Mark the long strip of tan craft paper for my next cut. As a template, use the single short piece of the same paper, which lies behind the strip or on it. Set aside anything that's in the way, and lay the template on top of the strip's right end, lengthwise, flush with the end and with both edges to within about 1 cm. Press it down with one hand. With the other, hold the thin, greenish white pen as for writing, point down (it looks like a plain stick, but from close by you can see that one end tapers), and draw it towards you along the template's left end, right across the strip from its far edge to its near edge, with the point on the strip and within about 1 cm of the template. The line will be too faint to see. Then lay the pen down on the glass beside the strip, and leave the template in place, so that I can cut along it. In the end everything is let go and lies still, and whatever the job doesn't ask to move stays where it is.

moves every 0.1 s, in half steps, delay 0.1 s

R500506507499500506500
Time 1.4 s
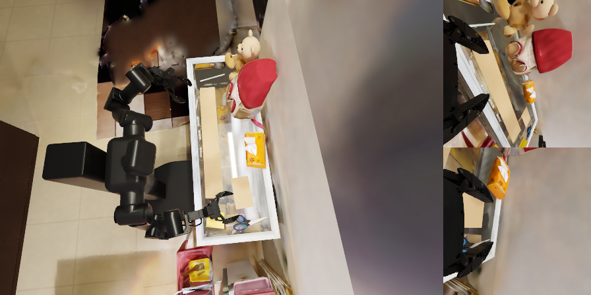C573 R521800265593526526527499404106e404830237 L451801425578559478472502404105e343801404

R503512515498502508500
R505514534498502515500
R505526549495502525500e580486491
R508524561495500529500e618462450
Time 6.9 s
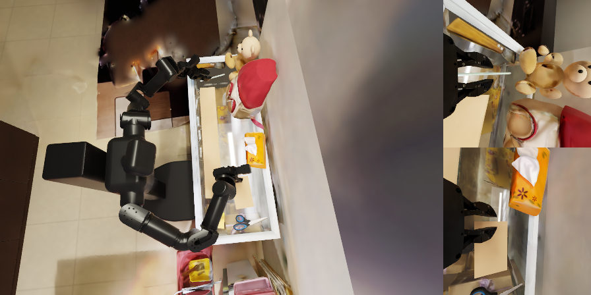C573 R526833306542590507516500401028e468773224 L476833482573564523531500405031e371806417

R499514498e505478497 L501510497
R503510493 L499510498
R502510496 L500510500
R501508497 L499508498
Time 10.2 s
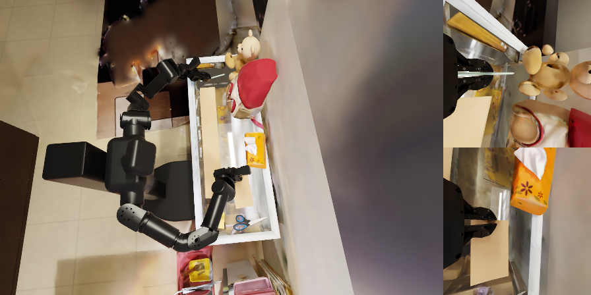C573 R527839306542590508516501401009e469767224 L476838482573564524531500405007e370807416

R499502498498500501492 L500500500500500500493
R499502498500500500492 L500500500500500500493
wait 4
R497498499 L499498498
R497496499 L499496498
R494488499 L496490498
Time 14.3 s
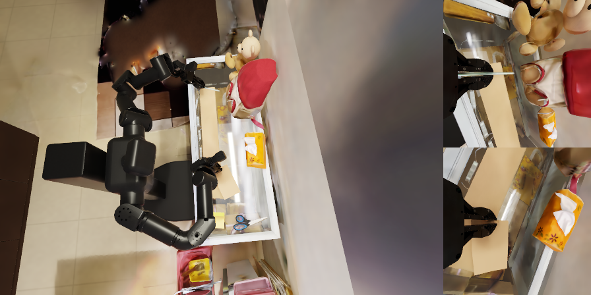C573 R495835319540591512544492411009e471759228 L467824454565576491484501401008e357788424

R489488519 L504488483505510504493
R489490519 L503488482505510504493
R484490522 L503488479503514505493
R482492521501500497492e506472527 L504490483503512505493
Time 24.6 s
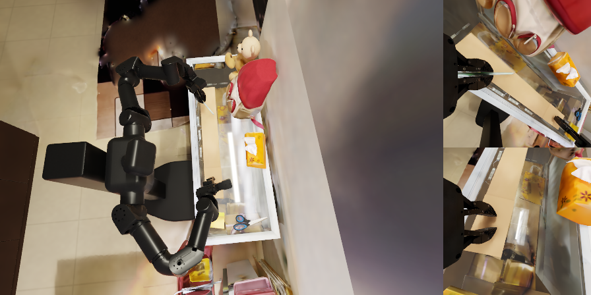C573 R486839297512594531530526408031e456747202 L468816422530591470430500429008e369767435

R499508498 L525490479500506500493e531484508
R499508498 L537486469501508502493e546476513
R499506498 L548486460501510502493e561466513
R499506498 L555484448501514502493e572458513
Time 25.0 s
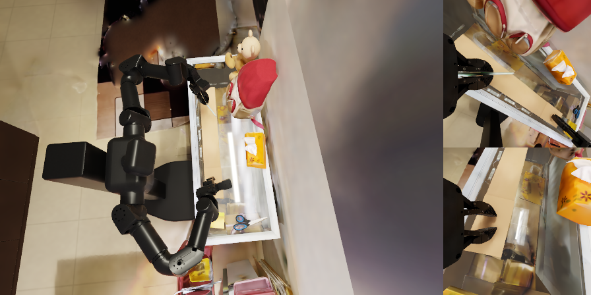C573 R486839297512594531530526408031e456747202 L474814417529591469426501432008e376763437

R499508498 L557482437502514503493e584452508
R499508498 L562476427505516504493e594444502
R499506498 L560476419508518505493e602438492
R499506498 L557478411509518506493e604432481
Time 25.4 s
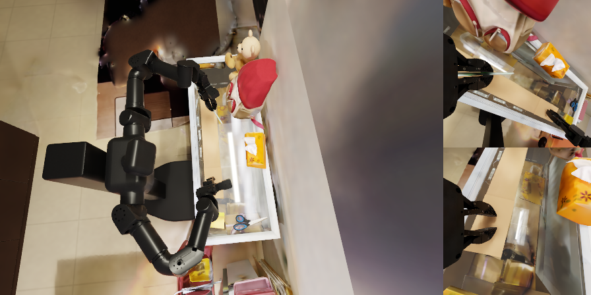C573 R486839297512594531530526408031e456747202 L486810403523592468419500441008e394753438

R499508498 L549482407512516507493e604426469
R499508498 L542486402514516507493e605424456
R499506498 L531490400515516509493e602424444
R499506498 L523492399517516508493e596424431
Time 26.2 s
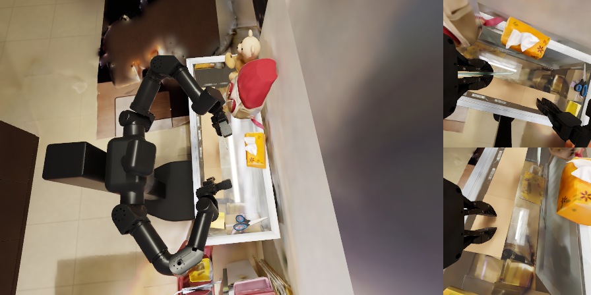C573 R486839297512594531530526408031e456747202 L498805361508599486408502461008e433724414

R499508498 L486510426525510505493e552450393
R499508498 L481512436525510503493e541458393
R499506498 L480512444525508503493e531464397
R499506498 L479512452523508502493e524472404
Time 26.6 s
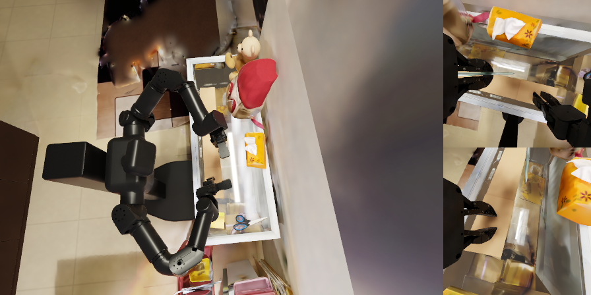C573 R486839297512594531530526408031e456747202 L494807345505600502405505469008e443714393

R499508498 L480512461520506501493e514480415
R499508498 L482512471517504501493e510484427
R499506498 L484510479514504500493e507490441
R499506498 L488506489512502500493e504494457
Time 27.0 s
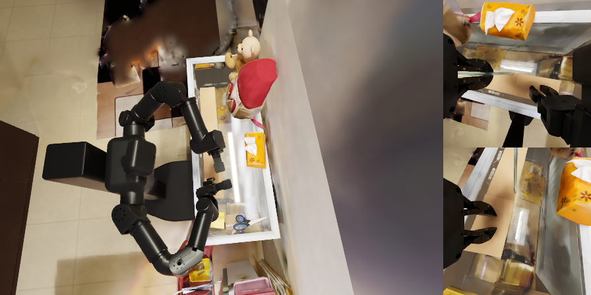C573 R486839297512594531530526408031e456747202 L490810336504599514403507475008e447710376

R499508498 L495504496507500500493e502496473
R499508498 Le500498488
R499506498 L502500506
R498506497 L500500504
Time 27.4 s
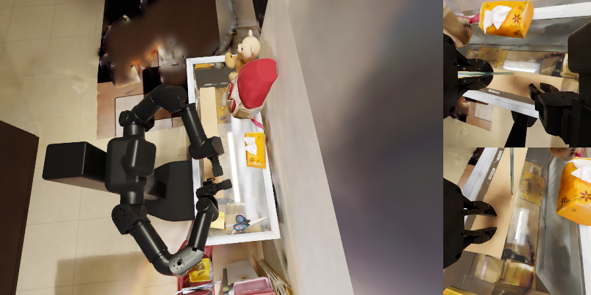C573 R486839297512594531530526408031e456747202 L488810335504598518403508476008e447709371

R498508497 L500500504
R497508499 L500500504
R497506499
R498506497
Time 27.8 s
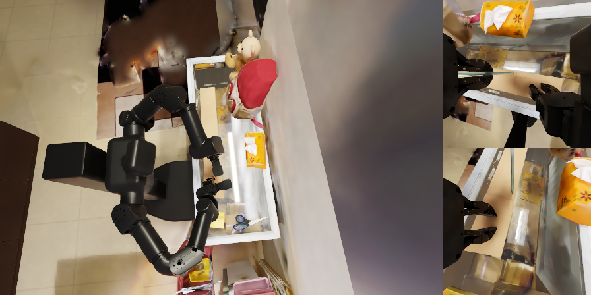C573 R486839297513594531530526408031e456747202 L488810335504598519403508476008e447709371

R496508498
R496508498
R496506498
R496506498
R496508498
R496508498
R496506498
R496506498 L502502499
R496508498 L502504499
R496508498 L502508499
R496506498 L501512497
R496506498 L501512497
R496508498 L499510498
R496508498 L499510498
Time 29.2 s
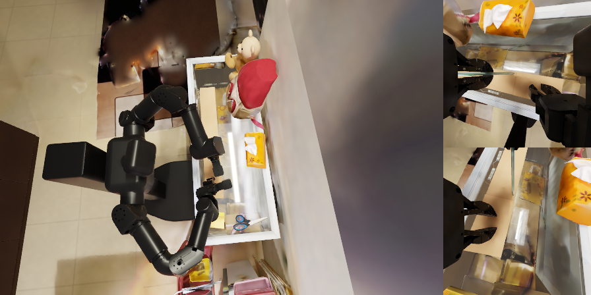C573 R486839297513594531530526408031e456747202 L489812335504598519403508476008e448710371

R496506498 L501512497
R496506498 L501512497
R496508498 L499508498
R496508498 L499508498
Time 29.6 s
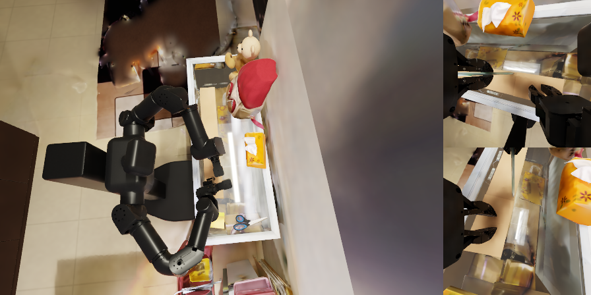C573 R486839297513594531530526408031e456747202 L489814335504598519403508476008e448711371

R496506498 L499508498
R496506498 L499508498
R496508498 L499508498
R496508498 L499508498
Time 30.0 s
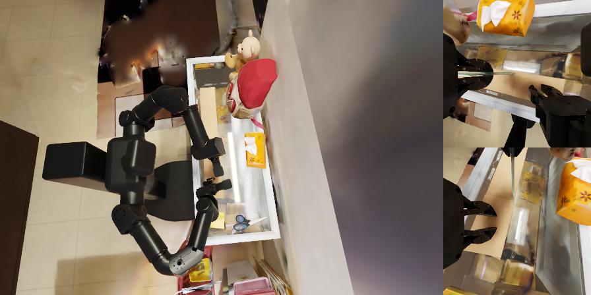C573 R486839297513594531530526408031e456747202 L489815335504598519403508476008e449712371

R496506498 L499508498
R496506498 L500508500
R496508498 L498508501
R496508498 L498508501
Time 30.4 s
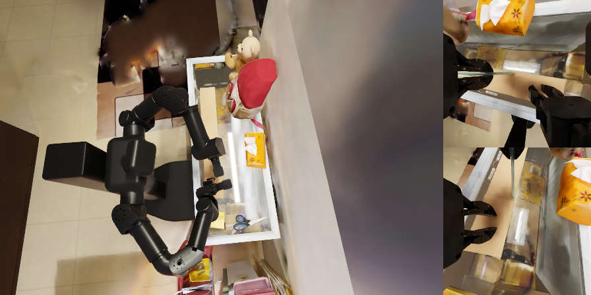C573 R487839297513594531530526408031e456747202 L489816335504598519403508476008e449712371

R496506498 L498508501
R496506498 L498506501
R496508498 L498506501
R496508498 L498504501
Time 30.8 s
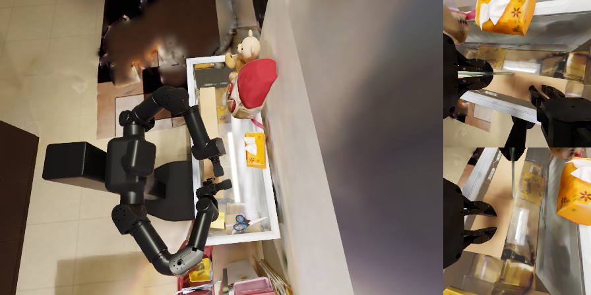C573 R487839297513594531530526408031e456747202 L489817335504598519403509476008e449713371

R496506498 L497504499
R496506498
R496508498
R496508498
R496506498
R496506498
R496508498
R496508498
R496506498
R496506498
R496508498
R496508498
R496506498 L498500501
R496506498 L499502503
R496508498 L497502502
R496508498 L493504504
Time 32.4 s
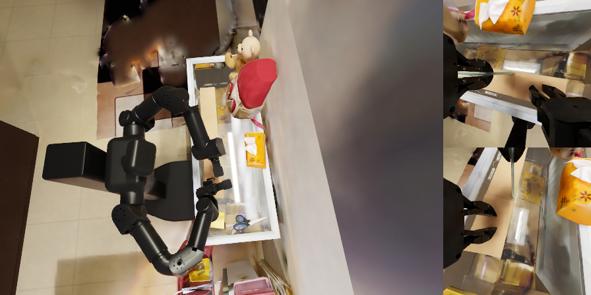C573 R487839297513594531530526408031e456747202 L489818336504598519403509476007e450713371

R496506498 L489502505
R496506498 L483502504
R496508498 L481500503
R496508498 L479500501
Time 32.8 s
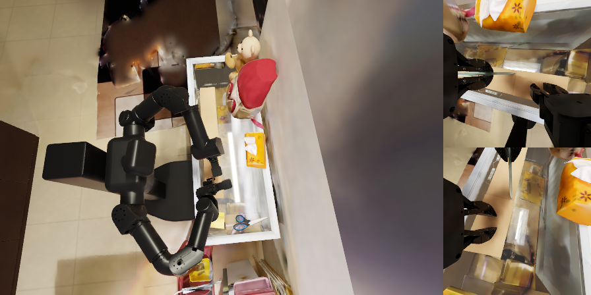C573 R487839297513594531530526408031e456747202 L486818336504598519403509476007e449712372

R496506498 L478498500
R496506498 L477498501
R496508498 L477498501
R496508498 L478498500
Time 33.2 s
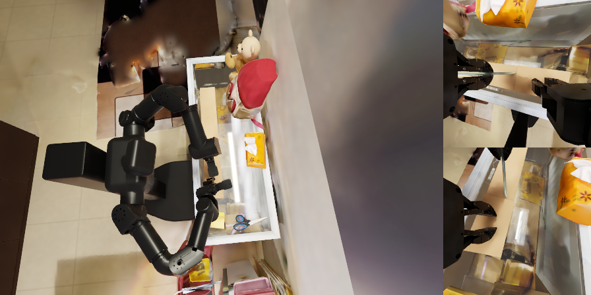C573 R487839297513594531530527408031e456747202 L482819336504598519403508476007e448711372

R496506498 L479498501
R496506498 L478498502
R496508498 L478498502
R496508498 L479498501
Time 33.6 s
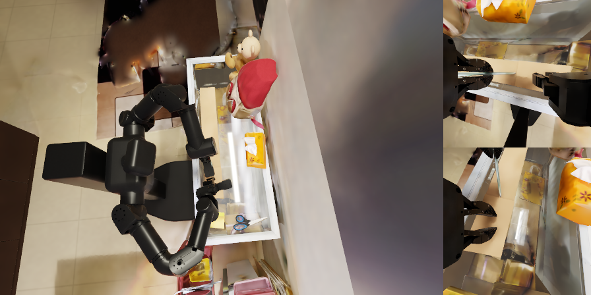C573 R487839297513594531530527408031e456747202 L476819335504598519403508476007e447709373

R496506498 L481498503
R496506498 L479498504
R496508498 L478498502e499502510
R496508498 L478498502e502504511
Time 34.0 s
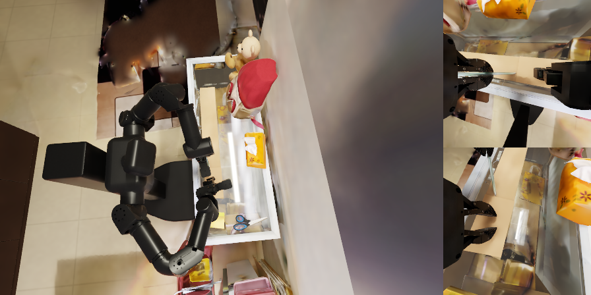C573 R487839297513594531530527408031e456747202 L472819336504598519403509475007e445708373

R496506498 L476500496
R496506498 L476498496
R496508498 L476498496
R496508498 L478498500
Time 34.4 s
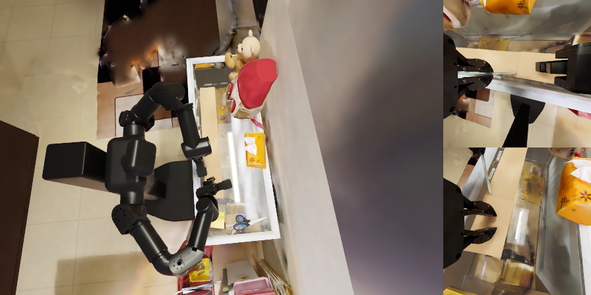C573 R487839297513594531530527408031e456747202 L466819335503598518403508476007e445708374

R496506498 L481498500
R496506498 L479498501e501502509
R496508498 L484492501e502504511
R496508498 L486488497
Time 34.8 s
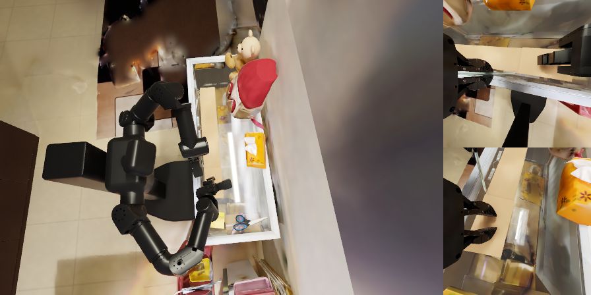C573 R487839297513594531530527408031e456747202 L462819336503598519403508475007e444707375

R496506498 L495478496
R499504498 L501474497
R499502498 L502474496
R500494496 L504472495
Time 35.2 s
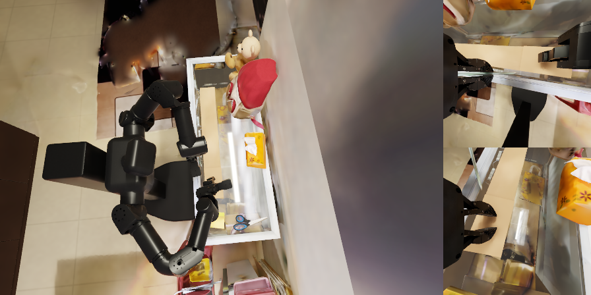C573 R487839297513594531529527408031e456747202 L460816336503598519403508476007e443706376

R500486493 L504468495
R502484492 L507476496
R501486494 L507486496
R501488494 L505490497
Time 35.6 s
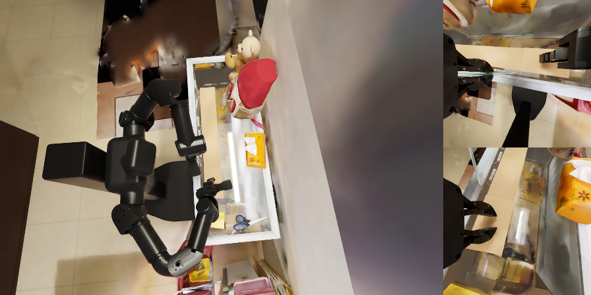C573 R487837296512594531529526408031e455746201 L460812336503598519403508476007e441704376

R500490496 L505492497
R501490497 L505492497
R499492498 L505492497
R499492498 L505492497
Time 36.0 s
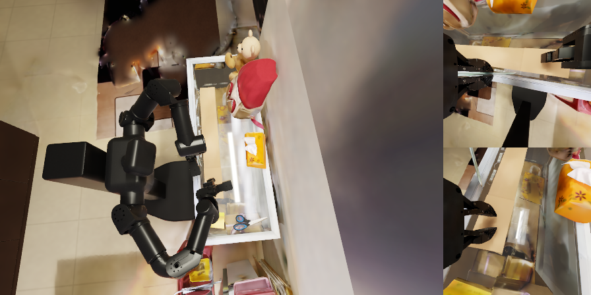C573 R487835295512594531529526408031e454745200 L460812336503598519403508476007e441704377

R498492497 L505492497
R499492498 L505492497
R499494498 L503494498
R499494498 L502496499
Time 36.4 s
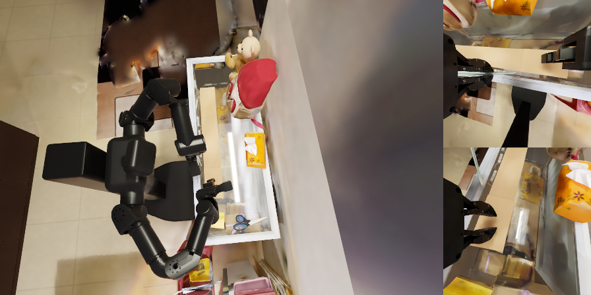C573 R487834294512594531529526408031e454745199 L461811335503598519403508476007e441704377

R499494498
R499494498
R499494498
R499492498
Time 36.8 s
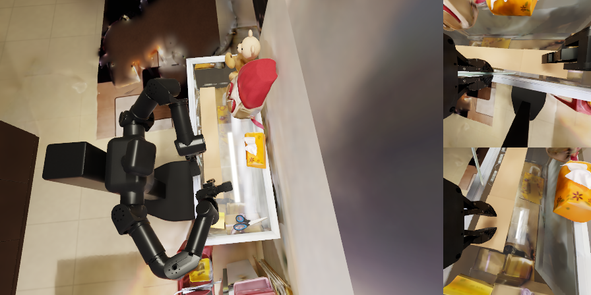C573 R487833293512594531529526408032e453745199 L461811335504598519403508476007e441703377

R499492498
R499494498
R499494498
R497496499
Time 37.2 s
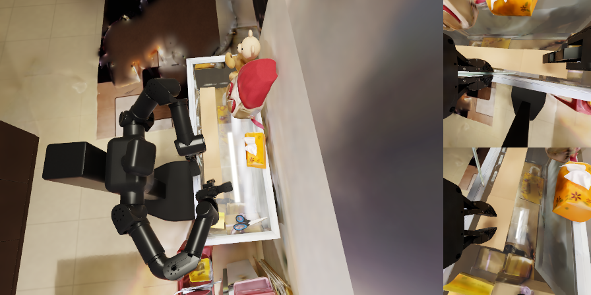C573 R487832293512594531529526408032e453744198 L461810335504598519403508476007e441703377

hold
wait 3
L507504496497498499493e499502503
L527510490488494496493e503508519
L553520483477490493493e508522542
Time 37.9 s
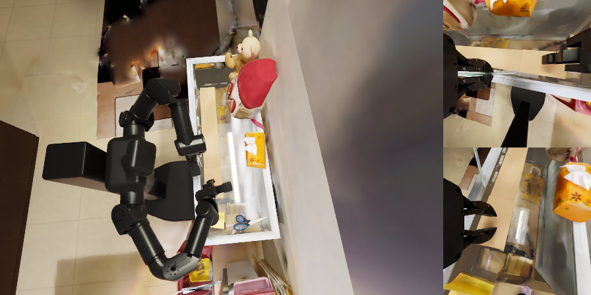C573 R486832293512594531529526408032e453744198 L462811334505599516404509475008e441704378

L573532484468484494493e511536562
L591538487461480494493e510546575
L605540497457480492493e504556588
L609542511456480490493e498566594
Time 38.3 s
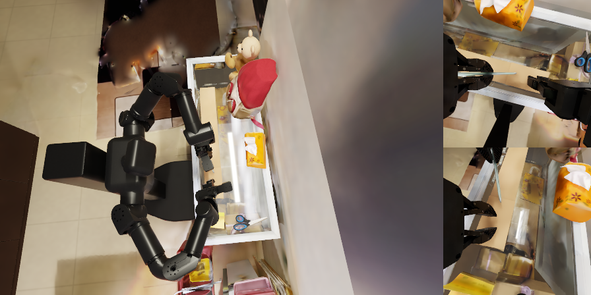C573 R486832293512594531529526408032e453744198 L480815329511599492407507464008e442711391

L603544527456482490493e489572595
L592548543460484490493e480574591
L572552556465486489493e473574584
L552554562470490491493e468572575
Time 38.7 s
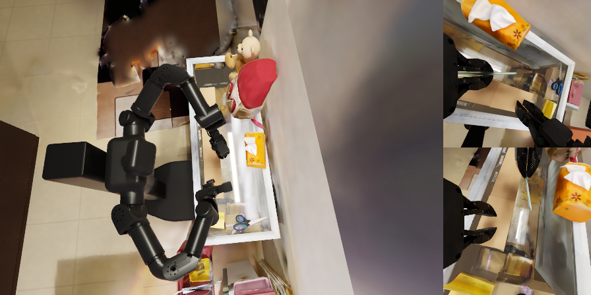C573 R486832293512594531529526408032e453744198 L502822334523590464412504453008e439725409

L531554563477494493493e464566563
L516550554481496496493e468554549
L504542543486498497493e473540536
L497530528493498500493e482524521
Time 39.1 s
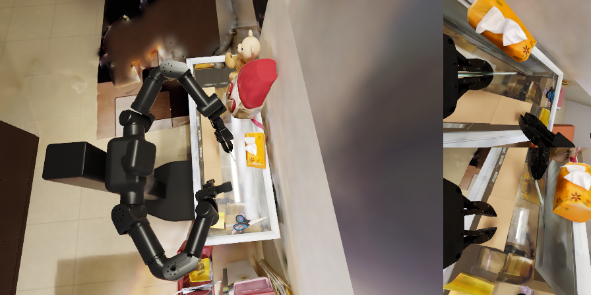C573 R486832293512594531529526408032e453744198 L509830345530581450414501450008e433736421

L494516513e494510509
L496508505
L497506502
L497506502
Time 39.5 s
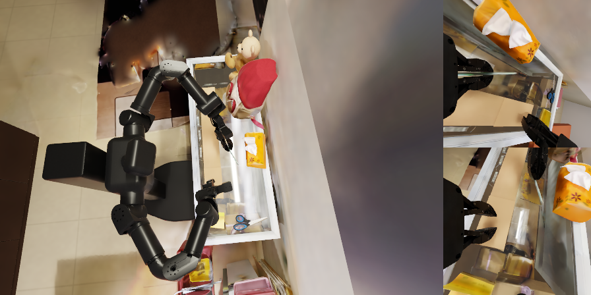C573 R486832293512594531529526408032e453744198 L509832347531580448414500449008e431739423

L497506502
L497506502
L496506500
L497504499
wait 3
L500502500
L500504500
L500508500
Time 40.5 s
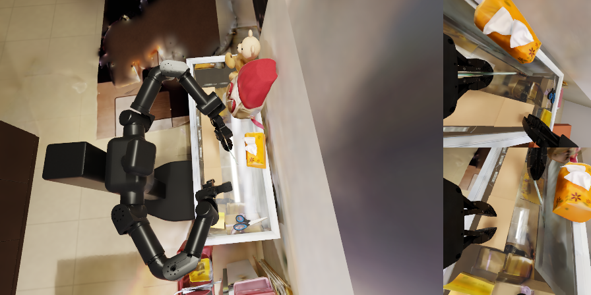C573 R486832293512594531529526408032e453744198 L509833348530580449414500449008e431739423

L500510500
L501510502
L501510502
L501508502
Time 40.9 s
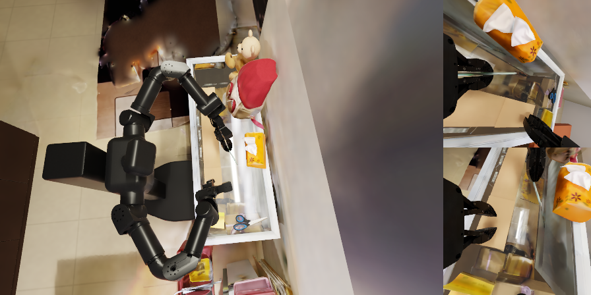C573 R486832293512594531529526408032e453744198 L509835347530580448414500449008e431740423

L501508502
L501506502
L501506502
L503506501
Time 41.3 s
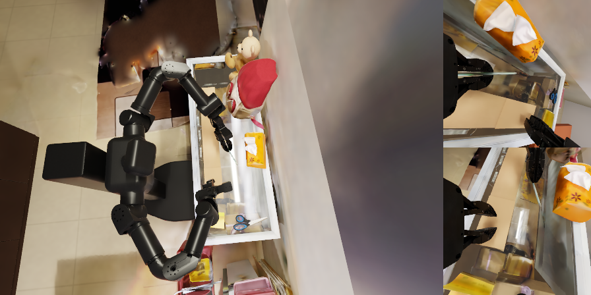C573 R486832293512594531529526408032e453744198 L508836347530580448414499449008e432740423

L503504501
L501504502
L501506502
L501508502
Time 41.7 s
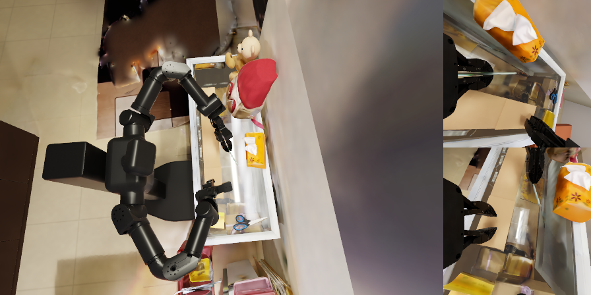C573 R486832293512594531529526408032e453744198 L509837347530580448414500449008e432741423

L499510503
L499510503
L499510503
L499508503
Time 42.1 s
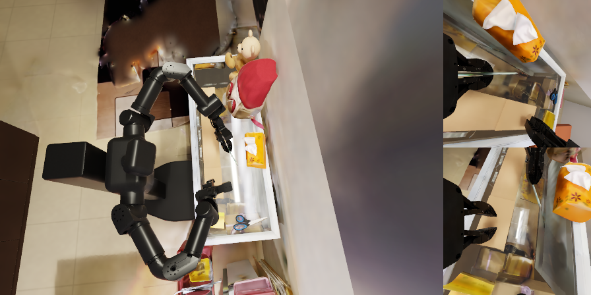C573 R486832293512594531529526408032e453744198 L509838347531580448414500449008e432741423

L498506504
L498506504
L498504504
L499504503
L500504504
L499504503
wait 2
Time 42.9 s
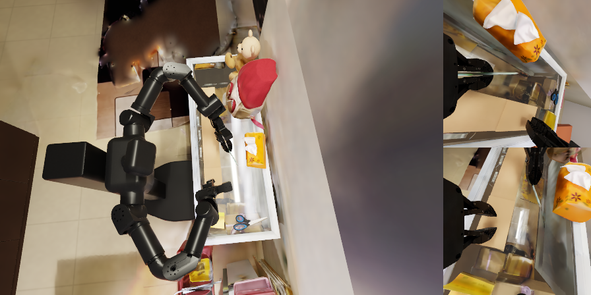C573 R486832293512594531529526408032e453744198 L509839347531580448414500449008e432741423

hold
L498500501500500500523
L500500500500500500523
L502498499500500500519
L501496497500500500508
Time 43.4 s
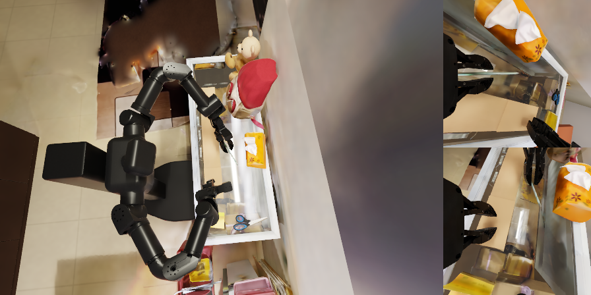C573 R486832293512594531529526408032e453744198 L509839348530580449414500449025e432741423

L502496499
L502496499
L503496498
hold
L502492499
L502486499
